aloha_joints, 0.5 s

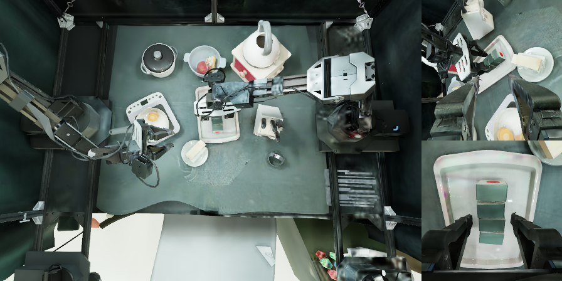R joints -5 27 1 0 61 81, 26 -13 37, 0 0 -100, -9 100 0, 55. L joints -41 -16 51 78 48 -61, -85 128 179, 25 -83 -51, -72 19 -67, 36. Camera -230 1 946, 18 1 -98, 1 -100 -1
[-0.715, -0.276, 0.889, 1.366, 0.834, -1.070, 0.57, -0.082, 0.475, 0.011, 0.003, 1.061, 1.413, 0.87]

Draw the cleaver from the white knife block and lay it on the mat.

[-0.715, -0.276, 0.889, 1.366, 0.834, -1.070, 0.57, -0.108, 0.304, 0.000, 0.053, 1.215, 1.434, 0.88]
